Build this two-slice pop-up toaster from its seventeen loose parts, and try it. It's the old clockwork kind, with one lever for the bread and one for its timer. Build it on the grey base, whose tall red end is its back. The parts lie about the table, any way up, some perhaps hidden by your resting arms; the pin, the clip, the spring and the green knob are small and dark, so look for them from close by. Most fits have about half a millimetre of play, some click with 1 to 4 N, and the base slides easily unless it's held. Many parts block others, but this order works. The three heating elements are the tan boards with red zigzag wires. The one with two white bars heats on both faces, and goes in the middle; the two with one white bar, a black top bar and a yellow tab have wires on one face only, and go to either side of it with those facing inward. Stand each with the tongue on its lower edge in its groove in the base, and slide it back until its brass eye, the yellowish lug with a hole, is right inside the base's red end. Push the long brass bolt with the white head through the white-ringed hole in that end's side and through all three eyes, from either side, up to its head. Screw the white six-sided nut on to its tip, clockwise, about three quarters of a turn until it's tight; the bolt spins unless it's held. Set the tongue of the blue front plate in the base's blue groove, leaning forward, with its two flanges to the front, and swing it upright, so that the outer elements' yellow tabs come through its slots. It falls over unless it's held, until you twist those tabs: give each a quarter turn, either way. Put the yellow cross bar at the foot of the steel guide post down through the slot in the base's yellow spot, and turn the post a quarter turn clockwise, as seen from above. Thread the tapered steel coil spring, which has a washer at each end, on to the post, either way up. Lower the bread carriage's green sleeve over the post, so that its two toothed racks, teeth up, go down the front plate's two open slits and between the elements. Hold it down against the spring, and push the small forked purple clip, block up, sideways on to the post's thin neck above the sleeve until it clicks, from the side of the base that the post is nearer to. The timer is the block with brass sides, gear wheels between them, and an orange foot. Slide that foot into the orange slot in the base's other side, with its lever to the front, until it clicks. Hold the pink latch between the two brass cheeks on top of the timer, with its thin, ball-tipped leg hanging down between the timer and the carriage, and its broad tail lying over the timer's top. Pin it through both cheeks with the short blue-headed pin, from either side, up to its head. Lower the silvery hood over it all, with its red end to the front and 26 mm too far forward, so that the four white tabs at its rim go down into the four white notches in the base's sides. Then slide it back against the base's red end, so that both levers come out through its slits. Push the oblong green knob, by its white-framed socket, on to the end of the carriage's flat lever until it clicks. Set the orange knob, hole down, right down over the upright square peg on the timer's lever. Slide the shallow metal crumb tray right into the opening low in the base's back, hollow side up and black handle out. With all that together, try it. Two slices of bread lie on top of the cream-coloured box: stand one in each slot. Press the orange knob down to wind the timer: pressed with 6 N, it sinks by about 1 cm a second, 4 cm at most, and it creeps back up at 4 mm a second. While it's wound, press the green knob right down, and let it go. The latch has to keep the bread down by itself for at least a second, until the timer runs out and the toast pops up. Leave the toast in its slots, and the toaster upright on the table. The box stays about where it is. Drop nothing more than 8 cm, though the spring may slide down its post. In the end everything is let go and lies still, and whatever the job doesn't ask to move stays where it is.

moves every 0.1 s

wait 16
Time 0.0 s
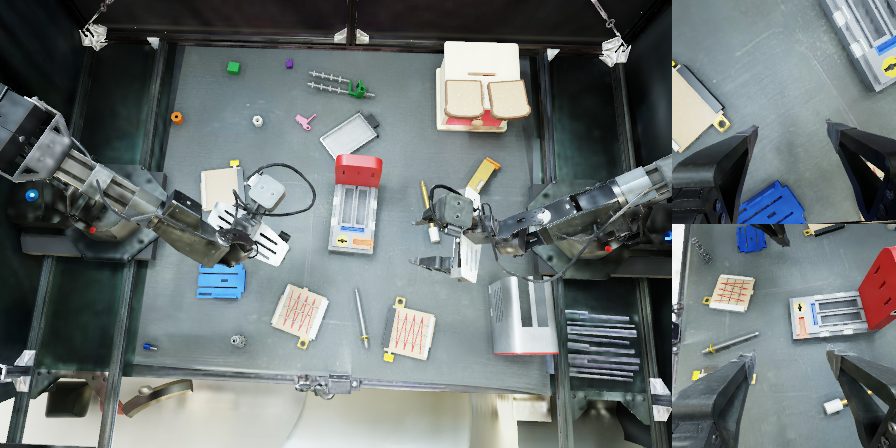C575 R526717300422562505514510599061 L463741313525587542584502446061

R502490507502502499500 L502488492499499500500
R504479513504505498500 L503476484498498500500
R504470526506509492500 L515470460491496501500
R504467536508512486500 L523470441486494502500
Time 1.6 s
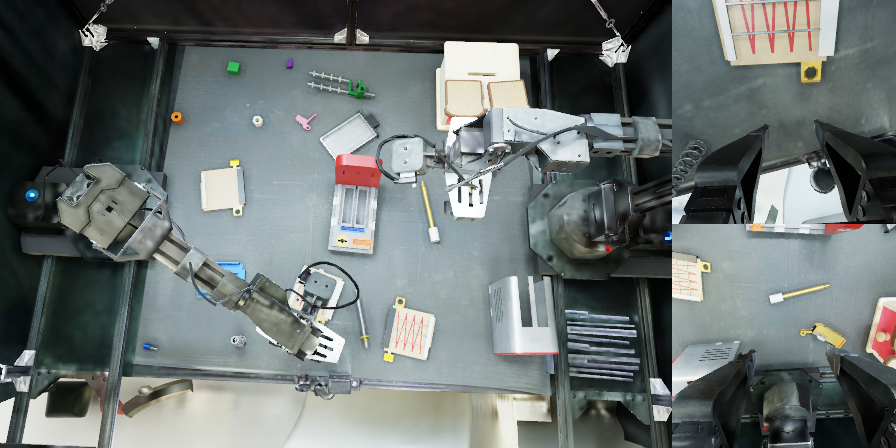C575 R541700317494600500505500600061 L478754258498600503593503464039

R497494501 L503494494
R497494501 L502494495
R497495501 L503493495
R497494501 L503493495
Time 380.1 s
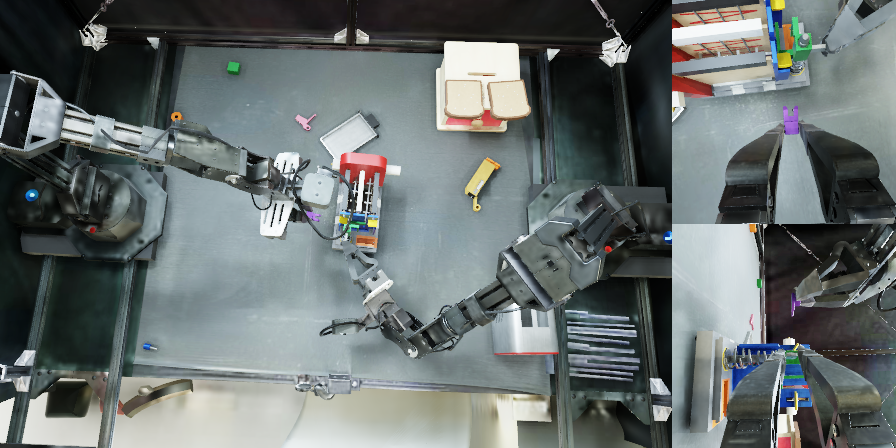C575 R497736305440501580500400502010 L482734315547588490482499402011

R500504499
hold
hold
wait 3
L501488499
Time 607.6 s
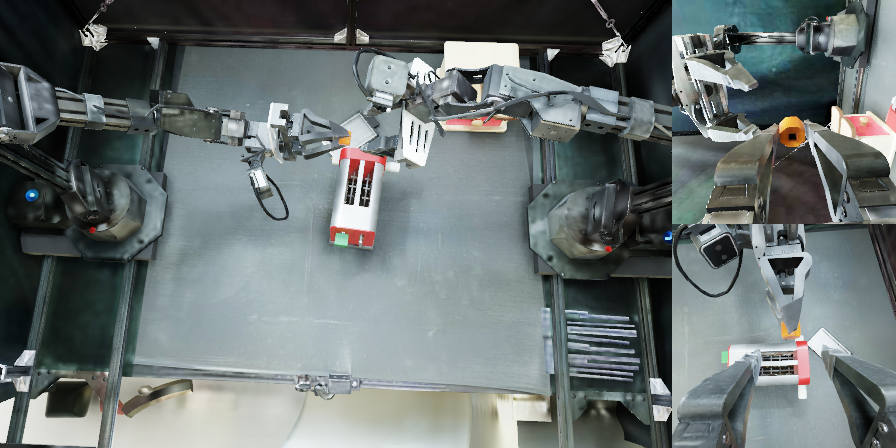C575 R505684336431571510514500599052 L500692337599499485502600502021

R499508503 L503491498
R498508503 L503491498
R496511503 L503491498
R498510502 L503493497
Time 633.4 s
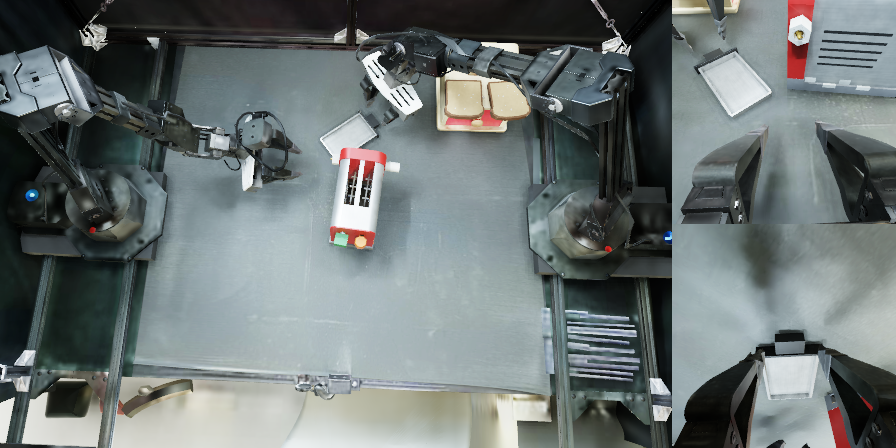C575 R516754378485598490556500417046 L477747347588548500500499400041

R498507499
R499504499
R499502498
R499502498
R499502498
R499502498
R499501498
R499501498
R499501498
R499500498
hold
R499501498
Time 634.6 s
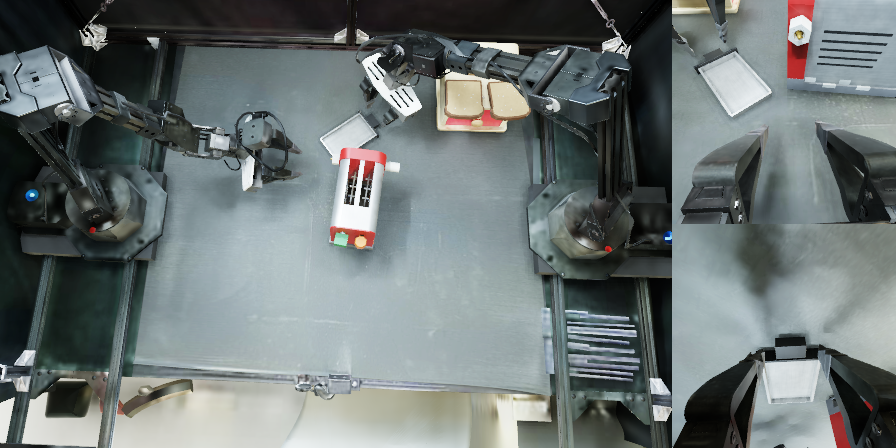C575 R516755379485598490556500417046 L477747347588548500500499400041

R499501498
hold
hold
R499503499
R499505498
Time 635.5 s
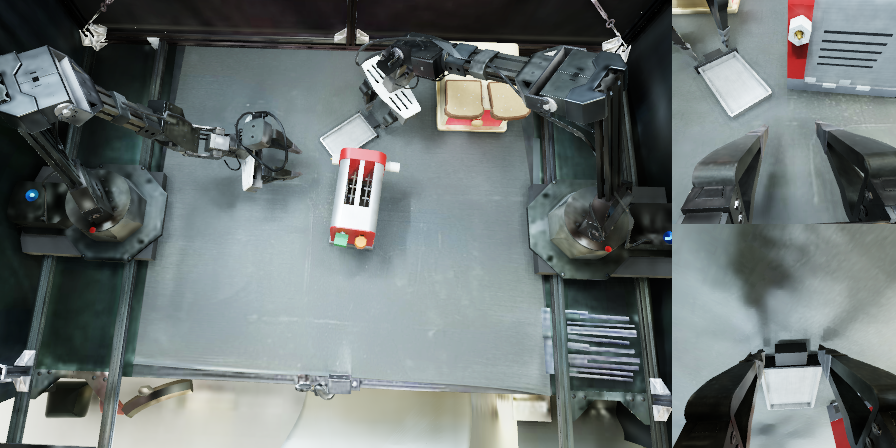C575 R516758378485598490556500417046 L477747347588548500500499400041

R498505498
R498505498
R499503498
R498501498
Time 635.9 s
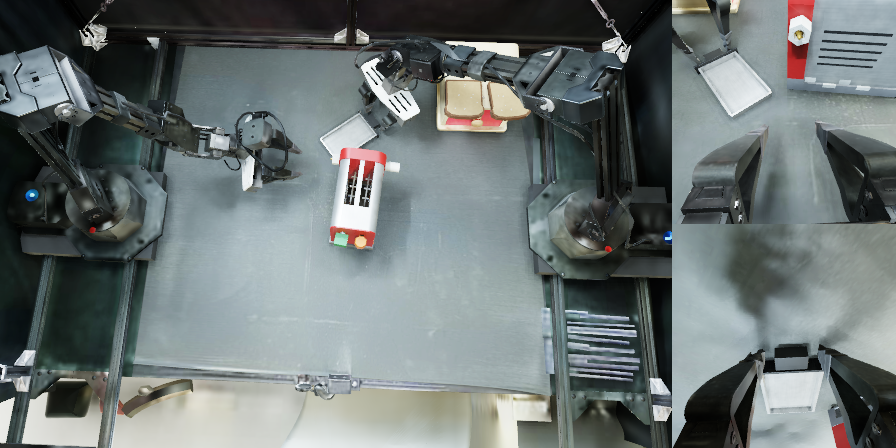C575 R515759378485598490556500417046 L477747347588548500500499400041

hold
hold
hold
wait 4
R500499501500500500460
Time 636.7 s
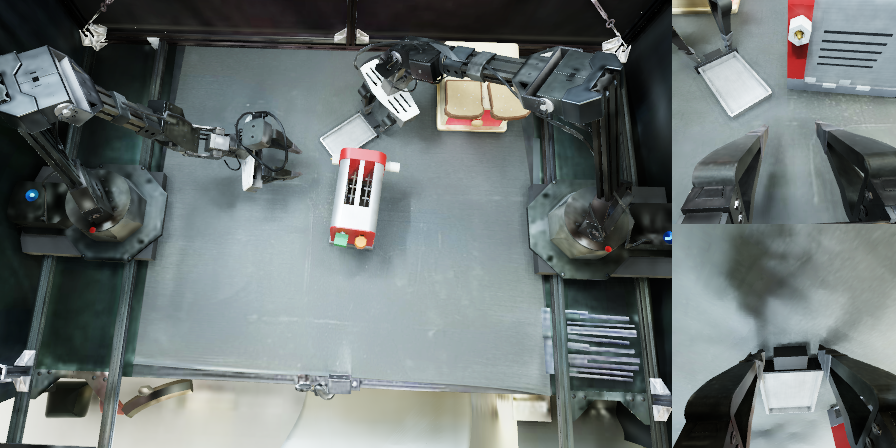C575 R515759378485598490556500417039 L477747347588548500500499400041

R500499500500499500460
R500499501500500500469
R500501500500500500471
R500499501500500500471
R500499501500500500471
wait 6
R499497502
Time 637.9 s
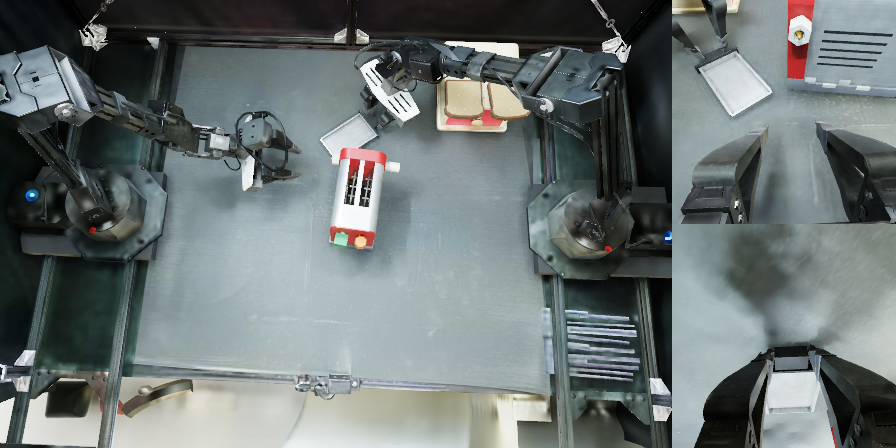C575 R515759378485598490557500418030 L477747347588548500500499400041

R500494503
R500492504
R499489505
R499491507501493501490
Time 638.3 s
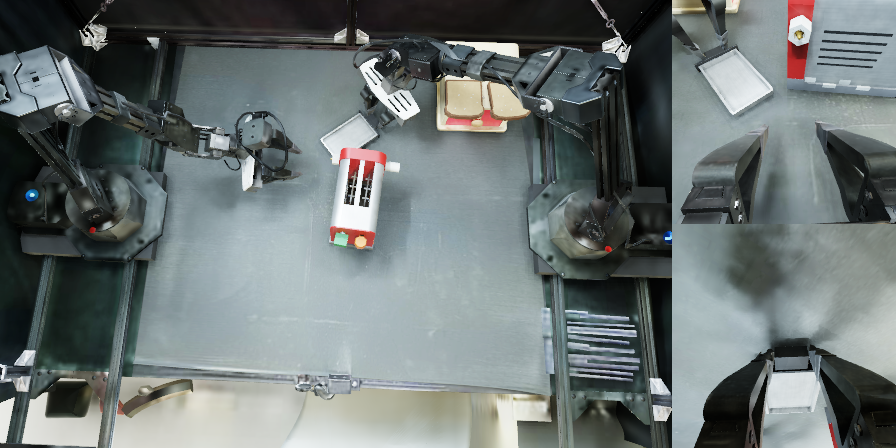C575 R515758377486598488559499419030 L477747347588548500500499400041

R498493509501485501490
R499495511501481501490
R500498511501481500490
R501498513501481500490
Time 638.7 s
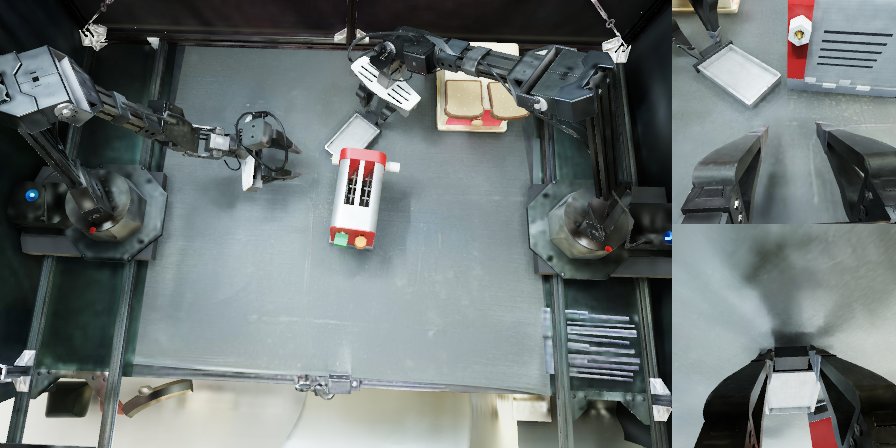C575 R514757379489598486577500436030 L477747347588548500500499400041

R501498513500481500490
R501498512500481501490
R501498513500481501490
R500498513500481501490
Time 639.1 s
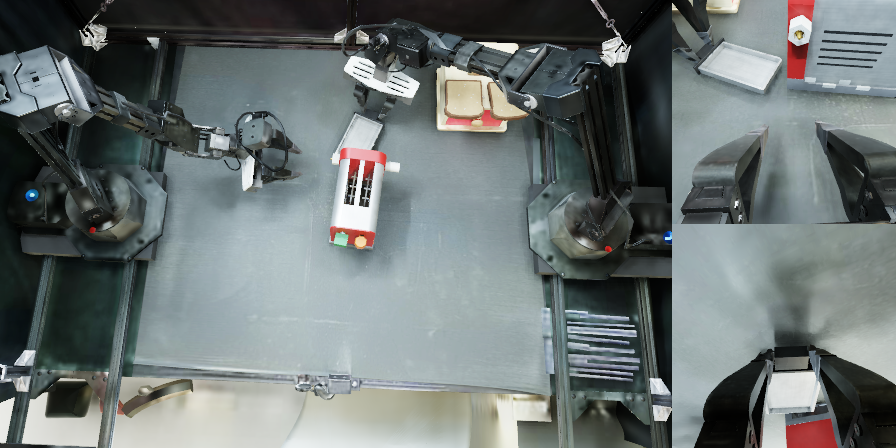C575 R514757381493598482591500459030 L477747347588548500500499400041

R500498513501482500490
R500497512501482500490
R500497512501481501490
R500498507500488501490
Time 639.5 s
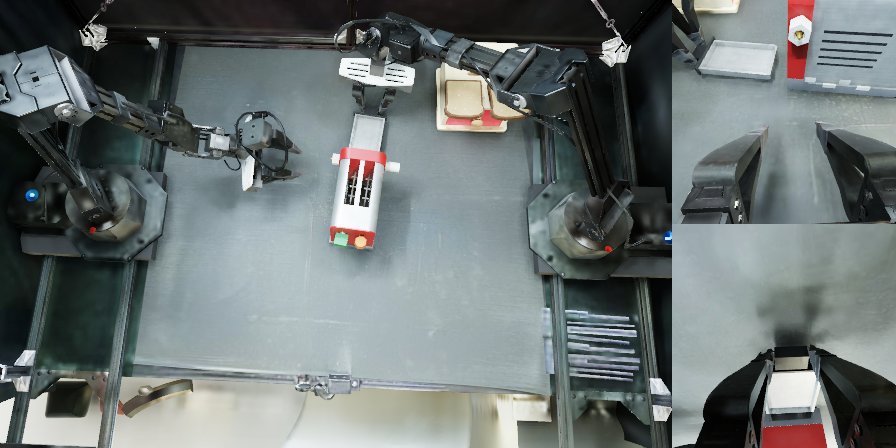C575 R514757383497598481599500483030 L477747347588548500500499400041

R500499501500496500490
R500498502
R500499499
R499499497
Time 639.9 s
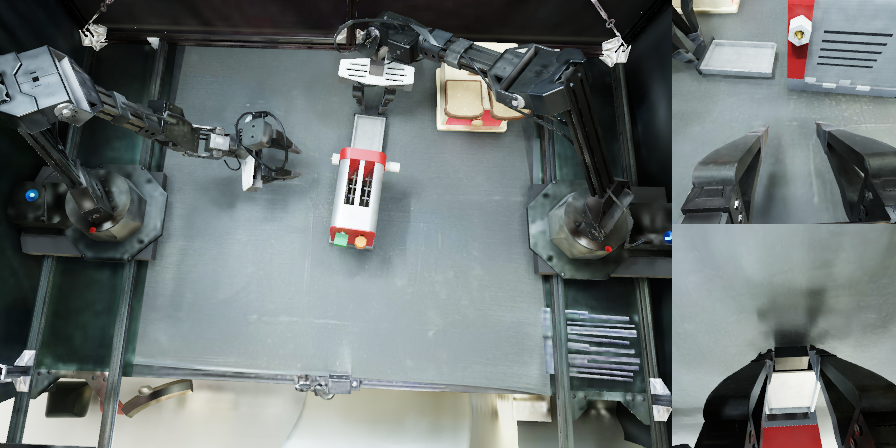C575 R514757383498598481599500485030 L477747347588548500500499400041

R500500497
R500499494
R499499493
R498497495
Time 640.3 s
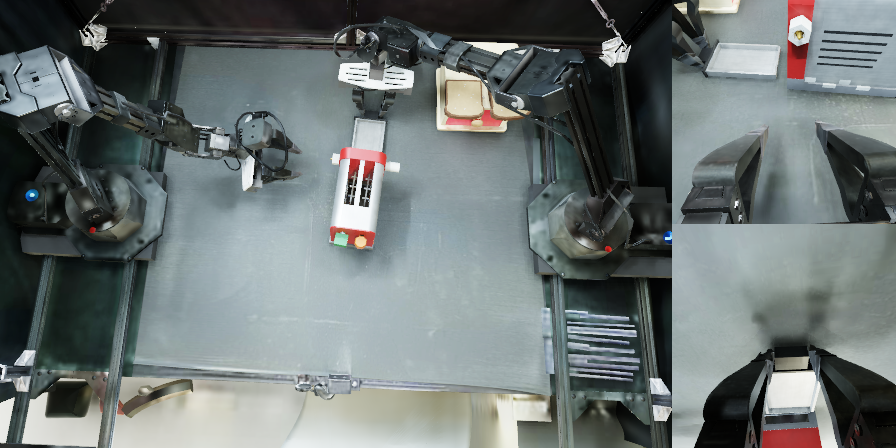C575 R514759381498598480599499486030 L477747347588548500500499400041

R498495497
R499494499
R500494499
R499493500
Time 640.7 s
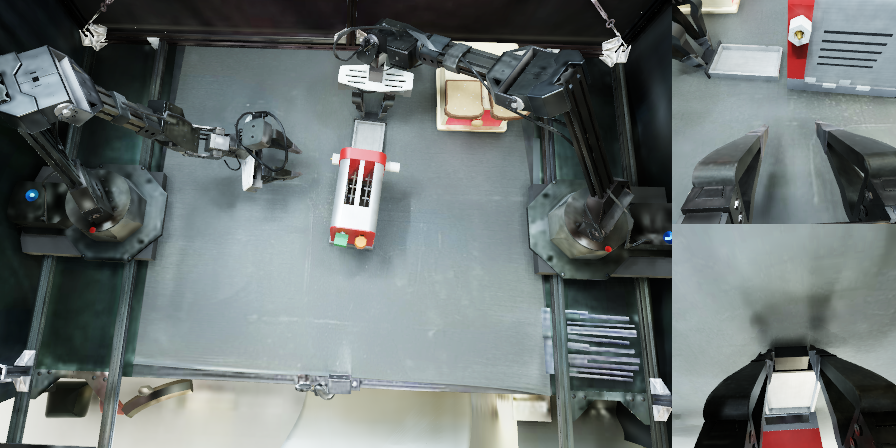C575 R514759381498598480599499485030 L477747347588548500500499400041

R499493500
R499493500
R499493501
R499493501
R499493501
R499493501
R499493500
R499494501
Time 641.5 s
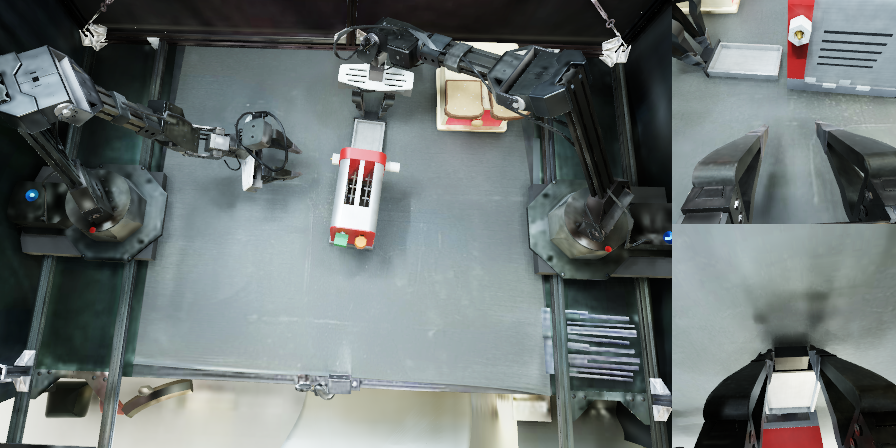C575 R513758381498598481599499485030 L477747347588548500500499400041

R499497500
R500498500
R500498500
R499497500
R499498500
R500498500
R499497500
R500498500
R499497500
R499497500
R499497500
R498498498
R497498496
R498499495
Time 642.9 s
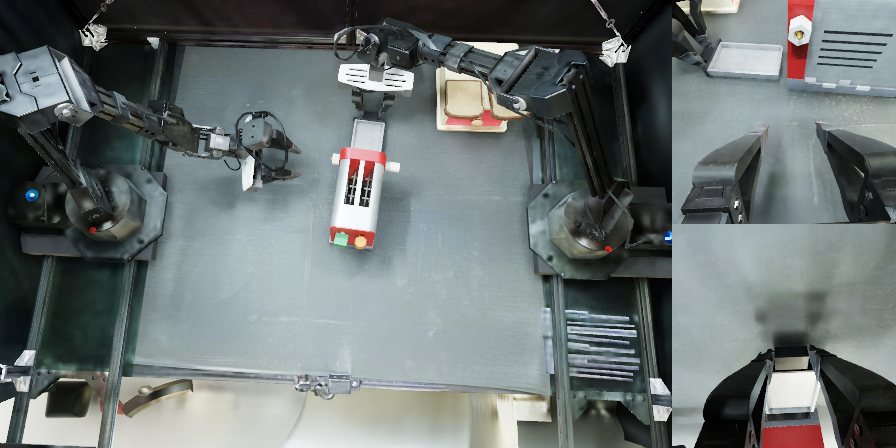C575 R513758380498598481599499485030 L477747347588548500500499400041

R498499495
R498499497
R499498499
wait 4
R499500498
R499500497
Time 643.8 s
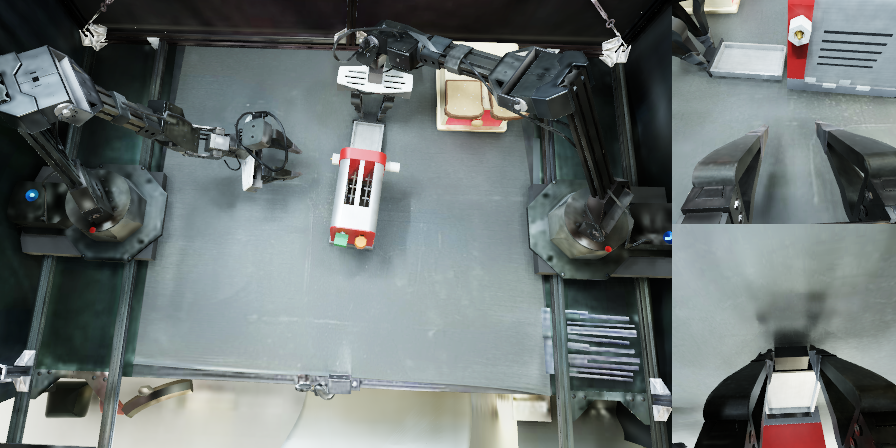C575 R513758379497598481599500485030 L477747347588548500500499400041

R499500496
R499500496
R499500497
hold
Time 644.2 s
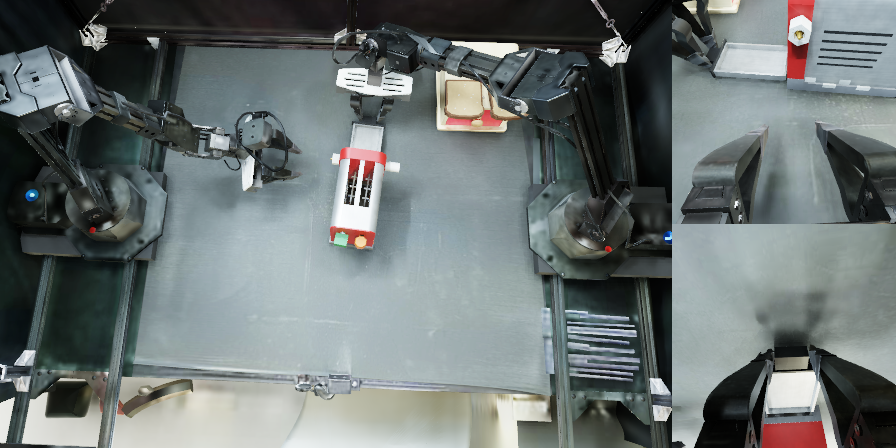C575 R512758378497598481599500485030 L477747347588548500500499400041

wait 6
R499500498
R499500498
R499500496
R499499497
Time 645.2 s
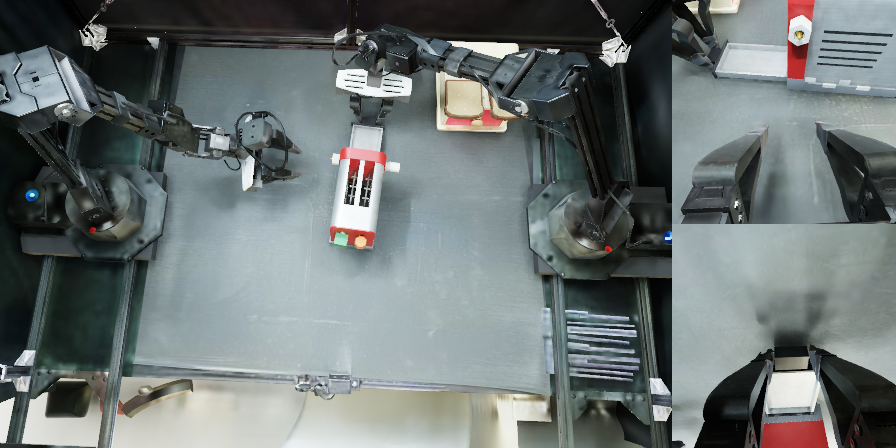C575 R512758377497598481599500485030 L477747347588548500500499400041

R500500497
R500499498
R500499498
R500499498
R500499498
R500499498
R500499498
R500499496
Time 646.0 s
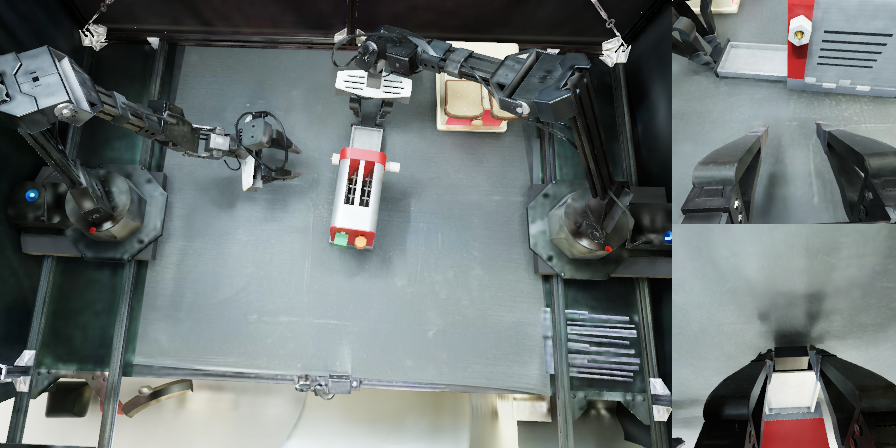C575 R512757376497598481599500484030 L477747347588548500500499400041

R500500495
R500500495
R499501494
R499500495
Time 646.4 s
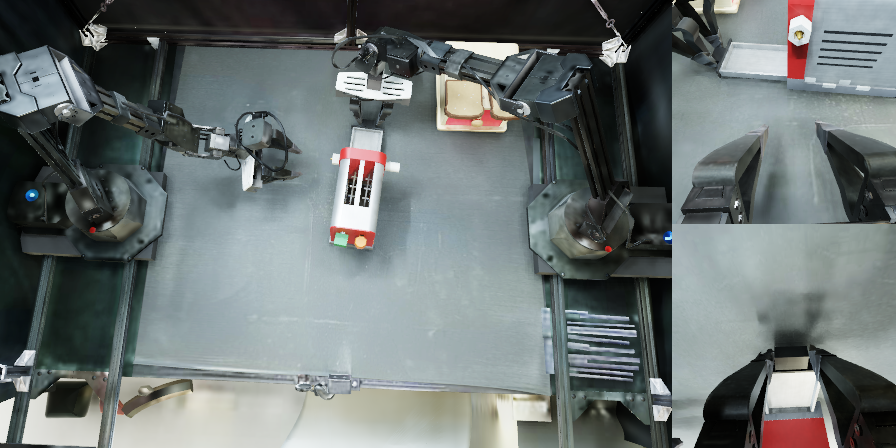C575 R512757376497598481599500484030 L477747347588548500500499400041

R499500494
R499500494
R499500495
R499501496
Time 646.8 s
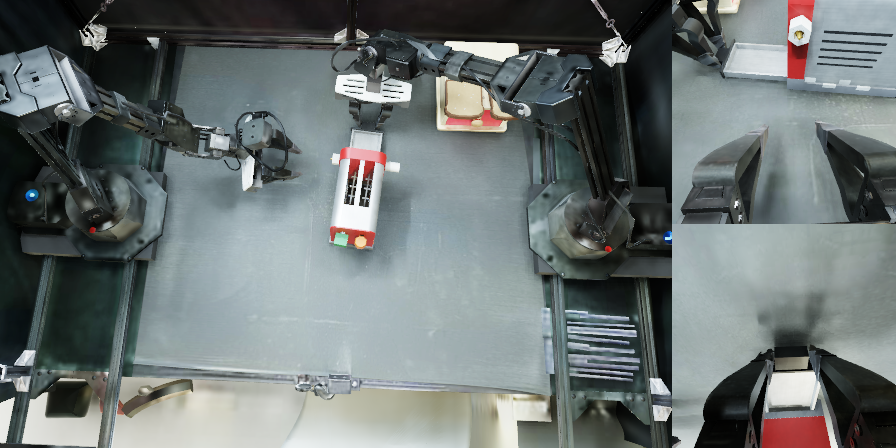C575 R512757374497598481599500485030 L477747347588548500500499400041

R499501495
R500500497
R500500498
hold
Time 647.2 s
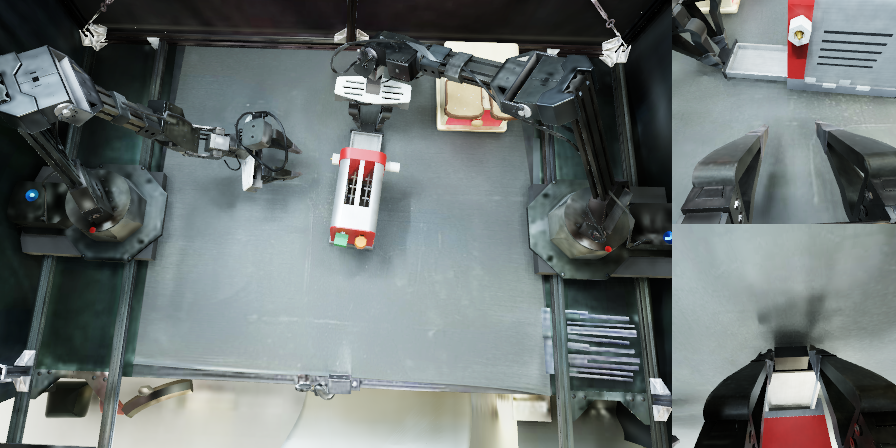C575 R512757373497598481599500485030 L477747347588548500500499400041

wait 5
R499500494
R499500489
R497501484
R497501482
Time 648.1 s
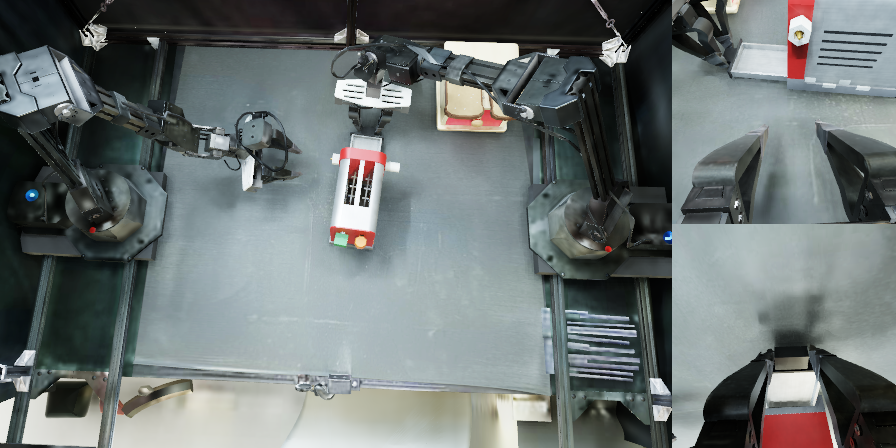C575 R511757371497598481599500484030 L477747347588548500500499400041

R497501481
R497501482
R497501482
R497501482
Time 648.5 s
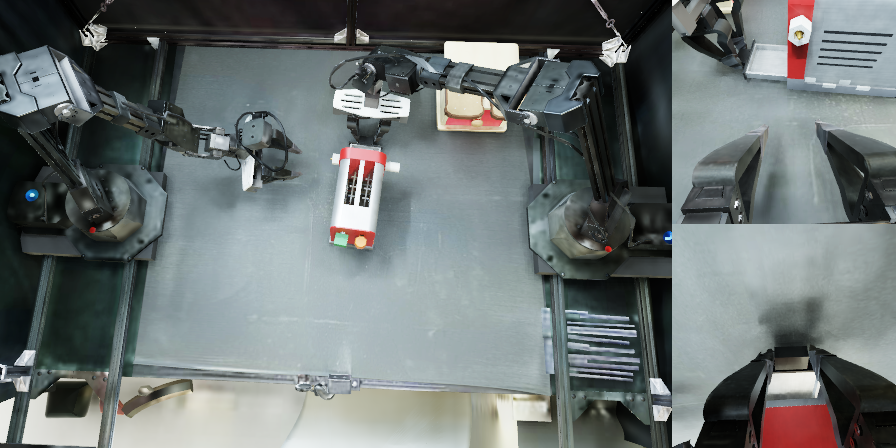C575 R511757366497598481599500484030 L477747347588548500500499400041

R497501482
R497501482
R497501482
R497500482
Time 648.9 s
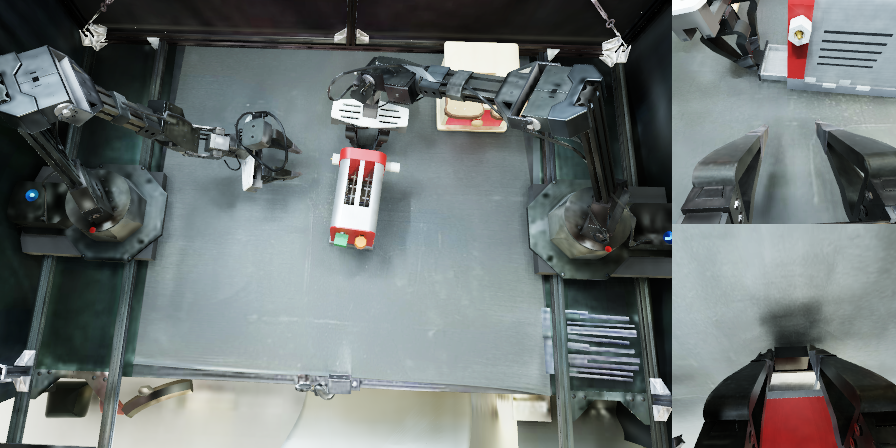C575 R510757360497598482599500484030 L477747347588548500500499400041

R497501483
R497501482
R498501487
R498501488
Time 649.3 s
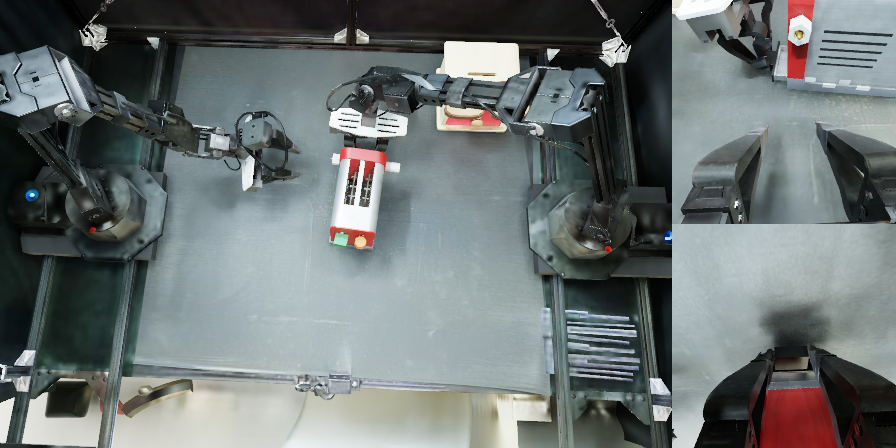C575 R509757355497598482599500485030 L477747347588548500500499400041

R498500489
R498501488
R498501491
R498500491
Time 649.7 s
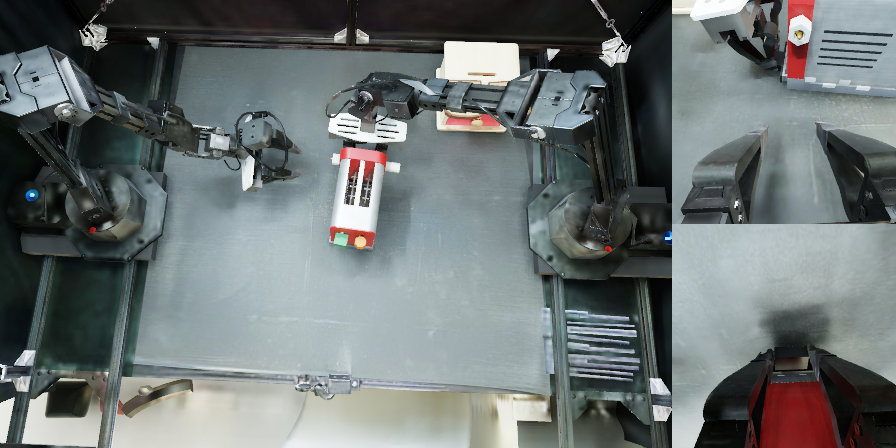C575 R509757353497598482599500485030 L477747347588548500500499400041

R498500492
R499501490
R498501491
R498501492
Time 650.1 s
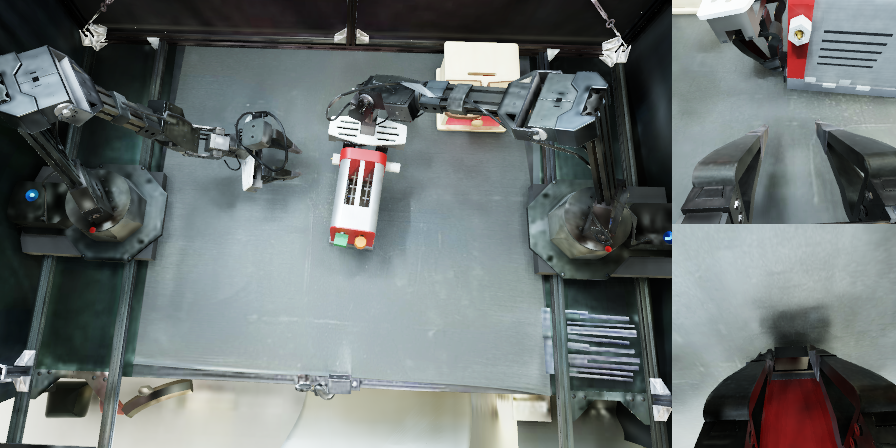C575 R509757351497598482599500484030 L477747347588548500500499400041

R498501493
R499501496
R499501496
R498500495
R499501496
R499500496
R499501496
R499501495
R499501496
R499501496
R499501496
R499501496
R499501496
R499501496
R499501496
R499501496
R500501498
R500500500
R500500500500500500514
R500500499500500500513
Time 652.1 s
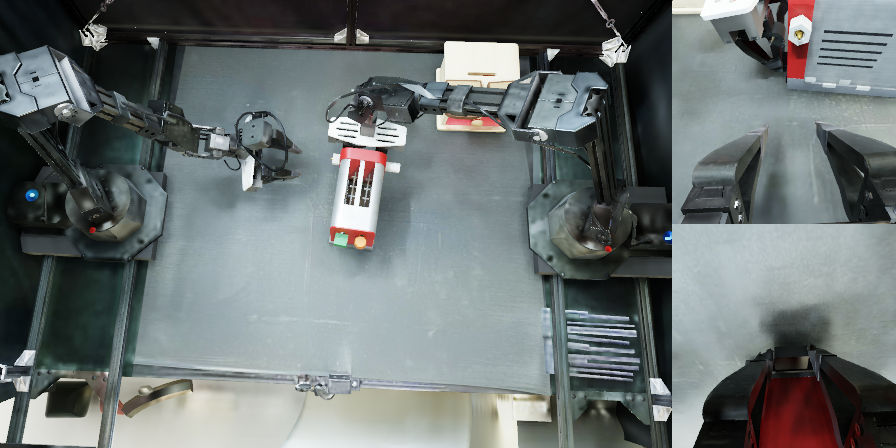C575 R508757350497598482599500484035 L477747347588548500500499400041

R500500500500500500511
R501501503
R502501504
R502501504
R502501504
R501493512501500501500
R501484520
R501478523
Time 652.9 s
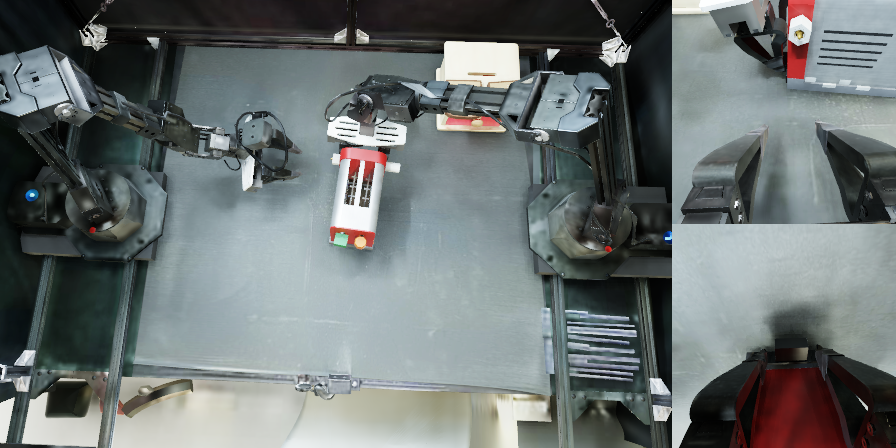C575 R508754351497598481599500485041 L477747347588548500500499400041

R502477526
R501472518
R499466510501501500500
R495448509
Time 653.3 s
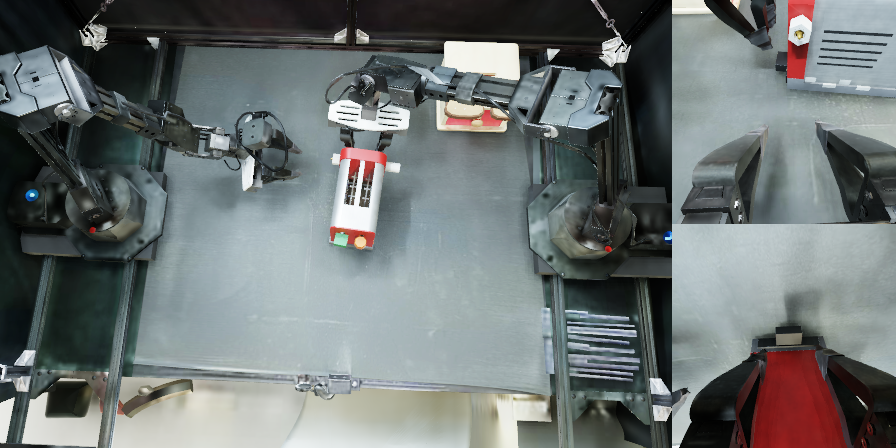C575 R509746354497598481599500485041 L477747347588548500500499400041

R493435511
R494423511500500501500
R496420510
R513430500503497494490
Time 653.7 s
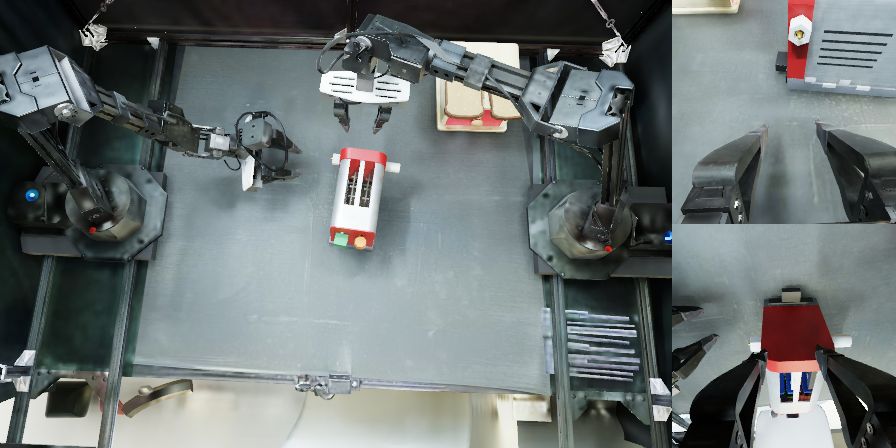C575 R507719355499598480599498486039 L477747347588548500500499400041

R530441491507493486490
R550474482512487474494
R561501474515482466500
R570519477519478461500
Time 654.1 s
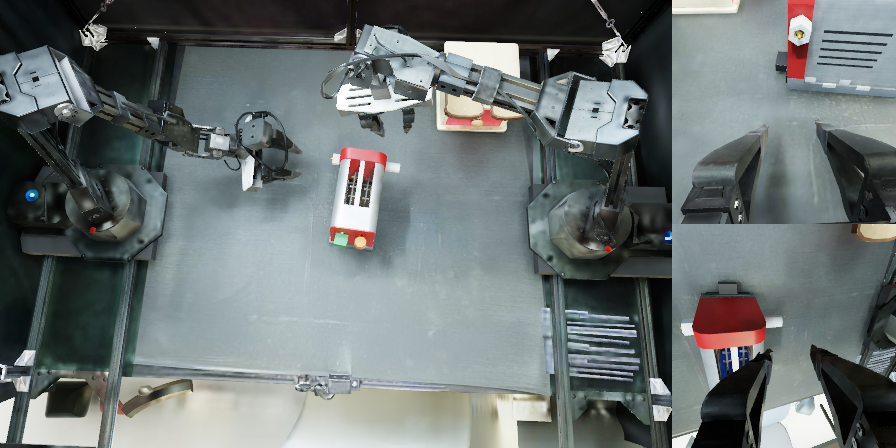C575 R524711347532595496595468500032 L477747347588548500500499400041

R574524483520476460500
R574519494522473461500
R573514501522471462500
R567507509523469463500
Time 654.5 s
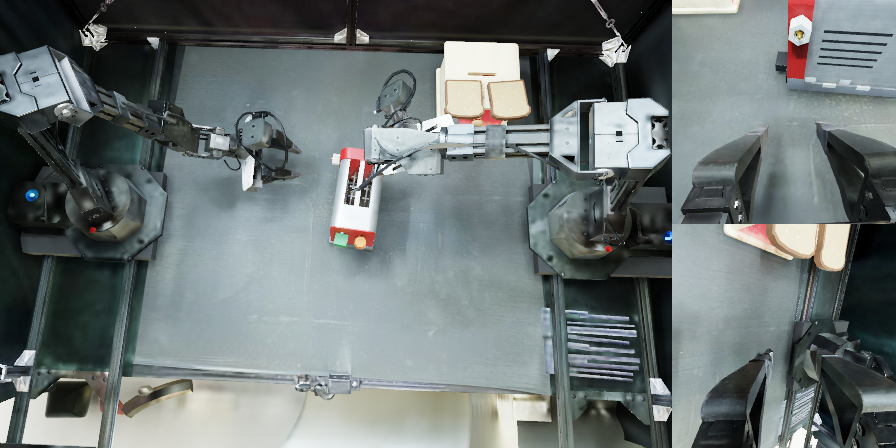C575 R549717342566568533567427515032 L477747347588548500500499400041

R561501513524468464500
R550496517524467465500
R543493519524466466500
R531500519523465468500
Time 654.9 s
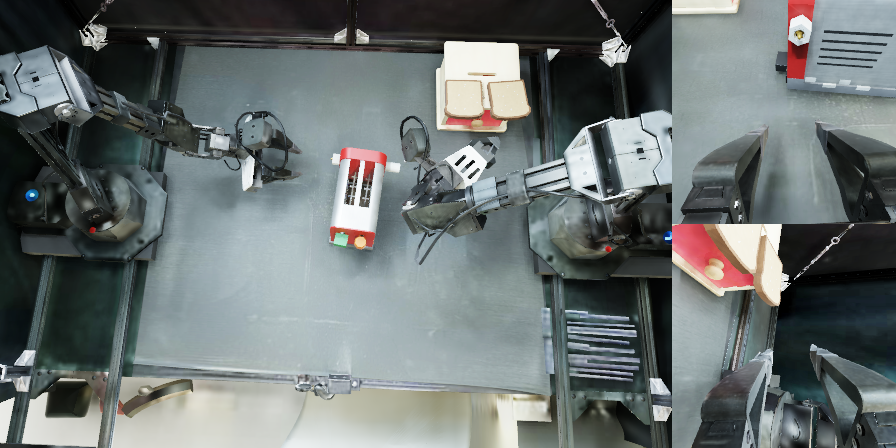C575 R567716346562526574526404512032 L477747347588548500500499400041

R523507518522464470500
R514527517515476479500
R510544517509488488500
R512540523504497494500
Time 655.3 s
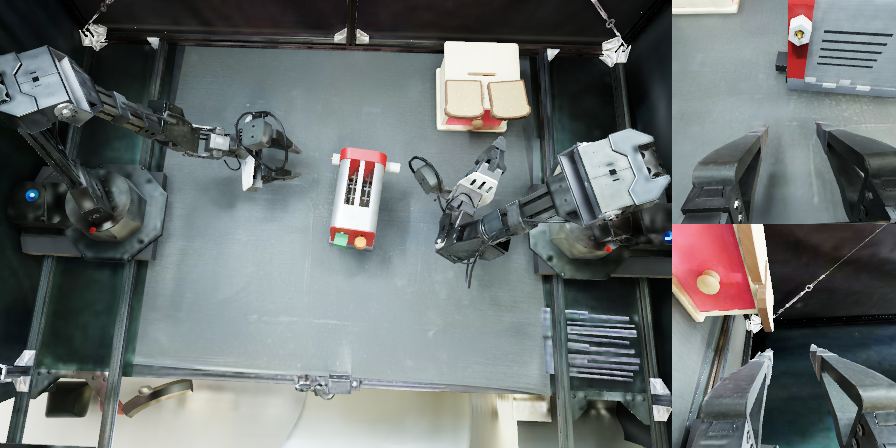C575 R571724350543504590505400502032 L477747347588548500500499400041

R516530529503500496500
R517517529502501496500
R516509525502501495500
R511504516501501495500
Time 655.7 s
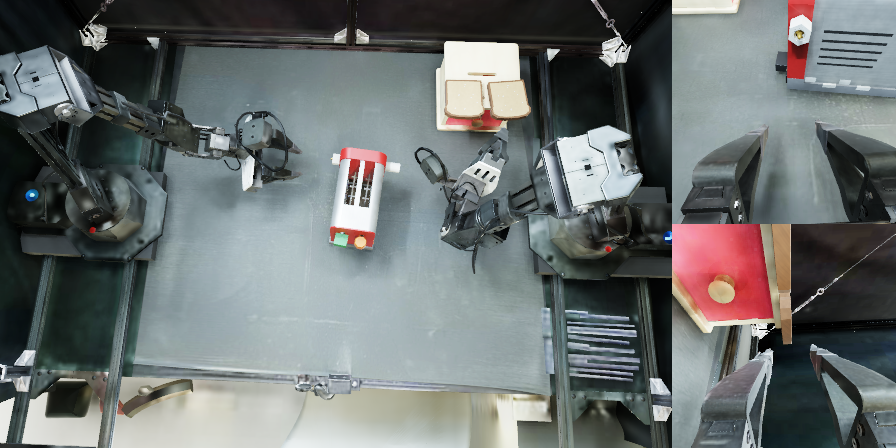C575 R575730358542503590505400501032 L477747347588548500500499400041

R507503509501501496500
R505503505501501496500
R505502504502501496500
R505502504502501496500
R505502504502501496500
R505502504502501496500
R505501504502501496500
R505501504502501496500
R505501504502501496500
R506501504502501497500
R506501504502501496500
R505501504501501496500
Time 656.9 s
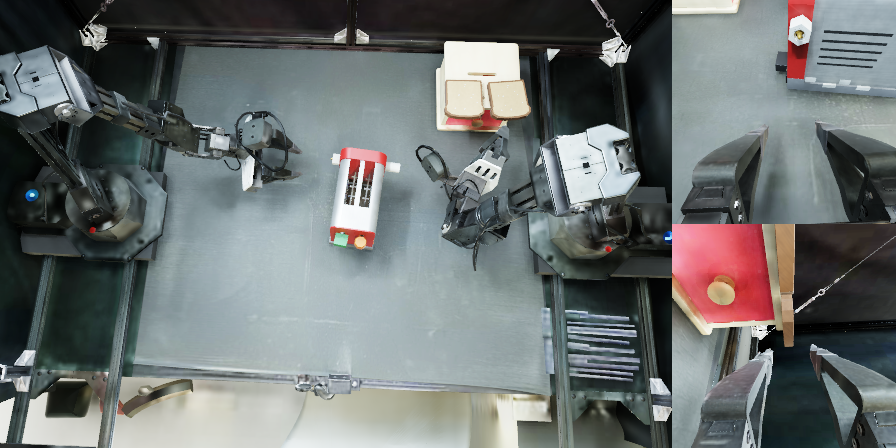C575 R576730359542503591505400501032 L477747347588548500500499400041

R505502504501501496500
R505502504501501496500
R505501504501501496500
R505501504502501496500
R506501506501501496500
R508501507501501495500
R509501509501501496500
R509501511501501496500
R507501509501502496500
